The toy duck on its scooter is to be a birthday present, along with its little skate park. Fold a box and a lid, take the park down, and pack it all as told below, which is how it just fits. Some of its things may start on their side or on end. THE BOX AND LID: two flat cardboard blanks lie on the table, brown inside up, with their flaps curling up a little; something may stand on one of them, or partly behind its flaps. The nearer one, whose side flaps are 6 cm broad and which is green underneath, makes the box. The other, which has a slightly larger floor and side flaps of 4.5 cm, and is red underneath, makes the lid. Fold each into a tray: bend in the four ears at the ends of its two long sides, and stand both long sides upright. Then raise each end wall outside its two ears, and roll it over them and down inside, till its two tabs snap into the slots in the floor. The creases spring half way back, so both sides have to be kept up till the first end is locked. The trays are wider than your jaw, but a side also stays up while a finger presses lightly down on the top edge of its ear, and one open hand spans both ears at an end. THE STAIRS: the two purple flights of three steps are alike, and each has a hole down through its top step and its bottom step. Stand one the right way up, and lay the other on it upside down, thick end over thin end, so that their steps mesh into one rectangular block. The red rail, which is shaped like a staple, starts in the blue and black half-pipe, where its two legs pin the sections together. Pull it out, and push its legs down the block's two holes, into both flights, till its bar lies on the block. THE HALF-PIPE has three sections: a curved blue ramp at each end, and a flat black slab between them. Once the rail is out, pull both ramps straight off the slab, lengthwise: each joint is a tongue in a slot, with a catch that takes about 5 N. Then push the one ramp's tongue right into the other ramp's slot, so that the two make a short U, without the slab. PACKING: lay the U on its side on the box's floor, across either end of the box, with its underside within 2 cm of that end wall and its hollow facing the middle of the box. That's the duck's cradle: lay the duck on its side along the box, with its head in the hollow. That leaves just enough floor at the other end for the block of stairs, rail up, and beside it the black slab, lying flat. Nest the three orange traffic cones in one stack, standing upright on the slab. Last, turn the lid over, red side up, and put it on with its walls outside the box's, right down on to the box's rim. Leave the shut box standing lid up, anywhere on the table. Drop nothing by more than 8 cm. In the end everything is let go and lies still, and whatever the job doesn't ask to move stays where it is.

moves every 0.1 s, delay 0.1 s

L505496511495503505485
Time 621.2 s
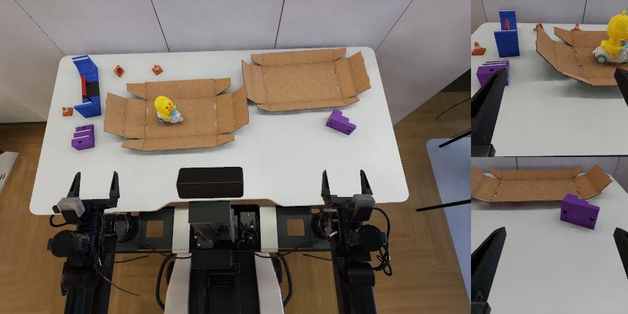C572 R571670297501503600600500499097 L403669295496501600600498504096

L510493522489506510485
L513494529484508510492
L511495530483508509500
L509496531485509508500
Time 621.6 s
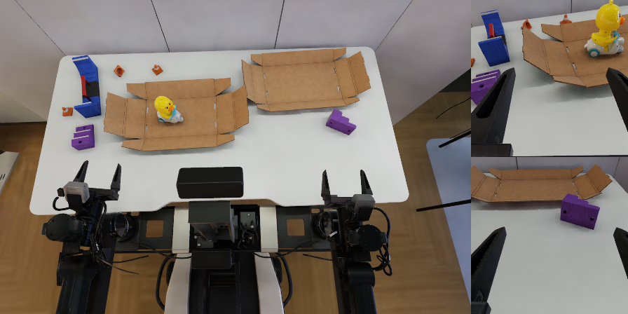C572 R571670297501503600600500499097 L407666302506513599599511493082

L514497531486513507500
L516499531486515505500
L513499532487515504500
L511501532488515503500
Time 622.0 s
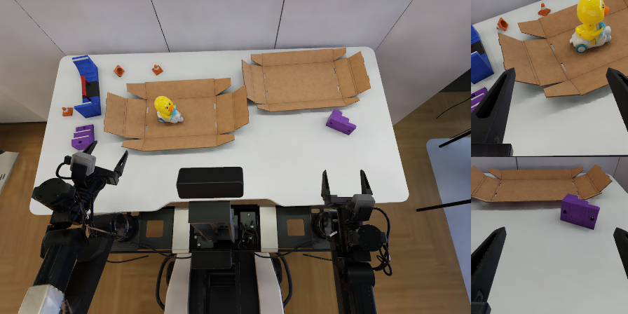C572 R571670297501503600600500499097 L413663313522530593594518471082

L511504532489516502500
L512506532490517500500
L511507532490516499500
L511510531491517498500
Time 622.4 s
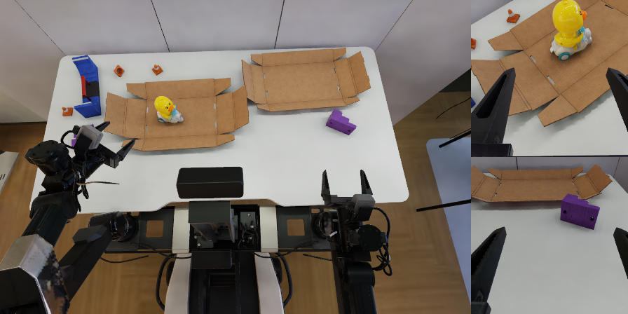C572 R571670297501503600600500499097 L419663324543540581583517447082

L512511531492518497500
L511515531493517496500
L511517530494517495500
L510520527494516494500
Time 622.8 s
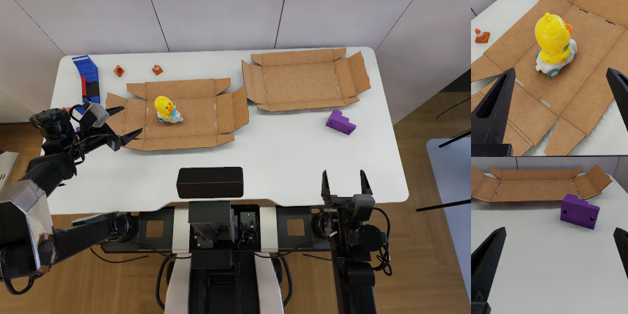C572 R571670297501503600600500499097 L424665335564543564567512426082

L508520523495513494500
L506518519496510495500
L503512512497505497500
L502509509497504497500
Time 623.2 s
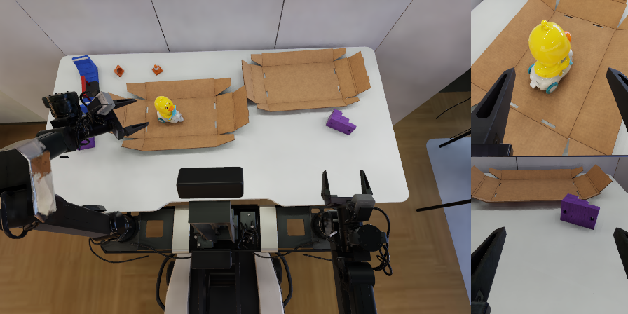C572 R571670297501503600600500499097 L427671343576540551553505416082

L504507508498505496500
L503507510499505497500
L503508508499504497500
L503507507498504497500
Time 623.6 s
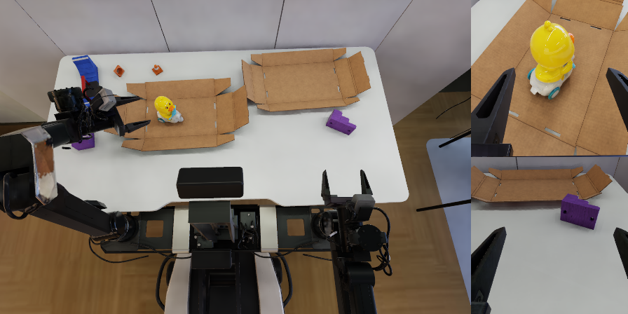C572 R571670297501503600600500499097 L428673345581537545548503412082

L503506507499504498500
L503506508499504498500
L503505506499503498500
L501504503
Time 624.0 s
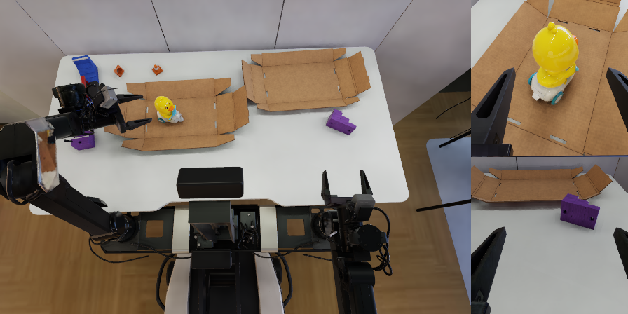C572 R571670297501503600600500499097 L429674348584535541543502410082

L501502501
hold
hold
L509504505499497499500
L517507509499495499500
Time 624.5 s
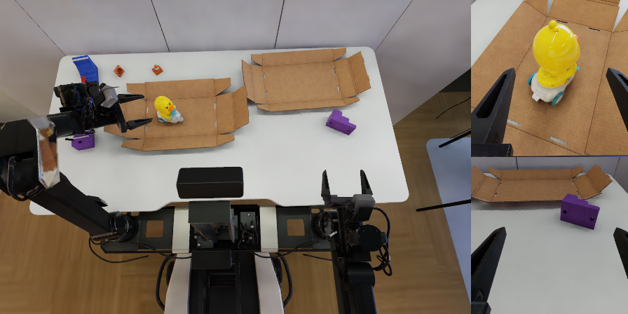C572 R571670297501503600600500499097 L430675349585534541544500410082

L520510507501495501500
L517509506500496501500
L514508504500497500500
L508505502
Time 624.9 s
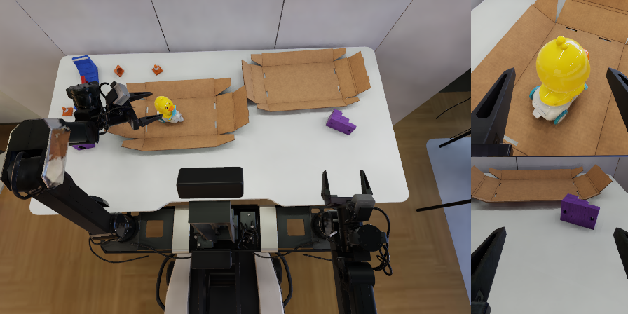C572 R571670297501503600600500499097 L436677353582534547550500413082

L506505502499498500500
L506505503
L507505503500498500500
L507505503
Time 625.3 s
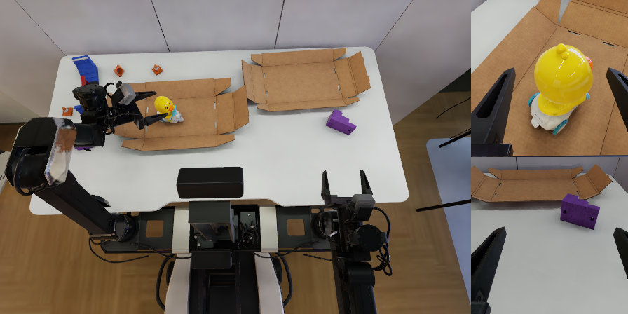C572 R571670297501503600600500499097 L439678354581533549552500415082

L507505502499498500500
L507505502499498500500
L504504501
L502503501499499500460
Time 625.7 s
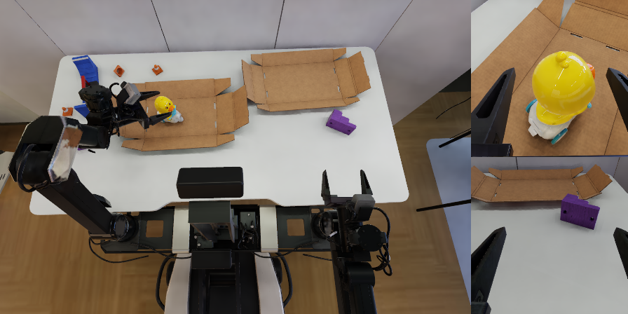C572 R571670297501503600600500499097 L441679355579533551554500416082

L500502501499499500460
L500501500500499501460
L500501500500499501460
L500501500499499500460
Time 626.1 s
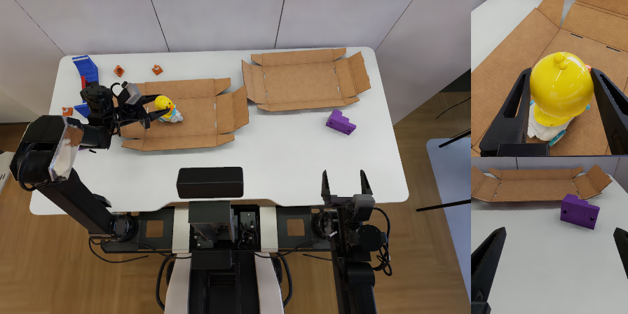C572 R571670297501503600600500499097 L441679355579533551554500416052

L499501500499500500460
hold
hold
hold
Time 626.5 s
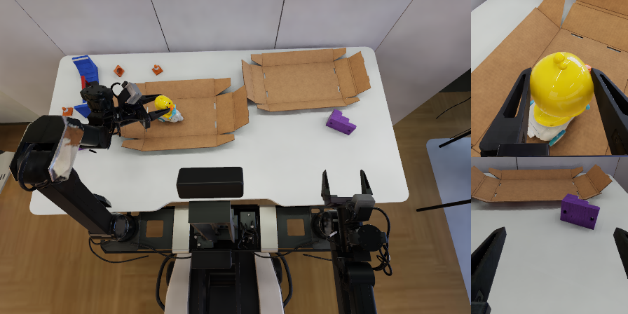C572 R571670297501503600600500499097 L441680355579533551555500416052

hold
L500477499500497500490
L500453500500494500490
L509451511503492500490
L518457524507490500490
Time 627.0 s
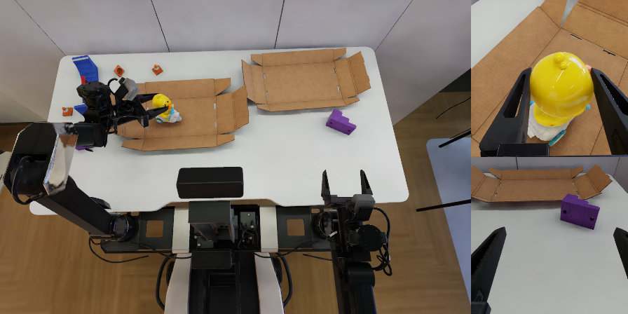C572 R571670297501503600600500499097 L441673356575537555560495420052

L523473525504491500490
L525484527503491499490
L525492530502491499490
L526497531502491500490
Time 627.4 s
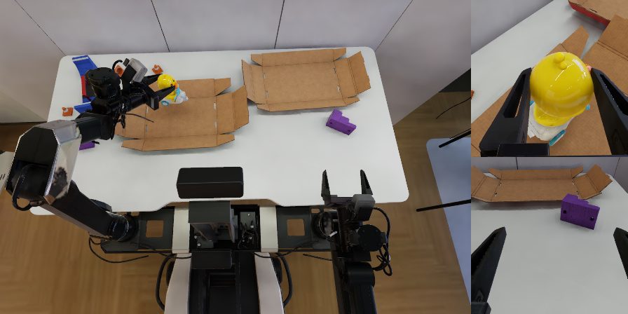C572 R571670297501503600600500499097 L448664366565535567572498431052

L519497521502495500490
L520496521502495499490
L521497527501491499490
L527495531502491499490
